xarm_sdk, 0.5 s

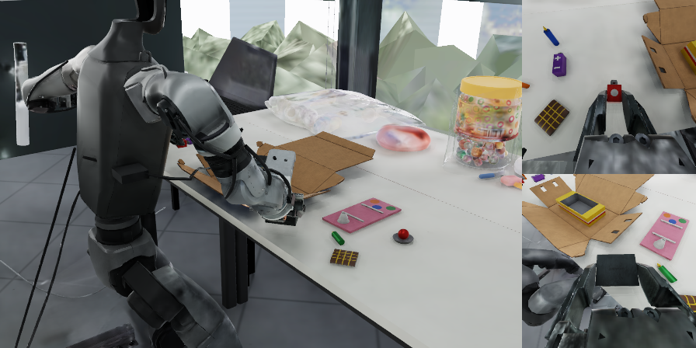R 176 -242 56, 61 57 -56, 67 -74 -2, 56. L 206 240 51, 75 -10 -65, -15 -99 -2, 20. Camera -351 -951 479, 52 77 -37, 83 -56 -1
right.set_servo_cartesian([176.4, -242.4, 56.2, -177.5, -56.2, 40.0])
right.set_gripper_position(555)
left.set_servo_cartesian([205.6, 239.5, 50.5, -178.2, -49.5, -9.7])
left.set_gripper_position(195)

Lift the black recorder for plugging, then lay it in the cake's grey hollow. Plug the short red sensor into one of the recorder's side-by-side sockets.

right.set_servo_cartesian([215.1, -113.6, 105.3, -180.4, -68.0, 74.3])
right.set_gripper_position(399)
left.set_servo_cartesian([259.3, 101.9, 73.4, -180.2, -49.3, -61.5])
left.set_gripper_position(40)
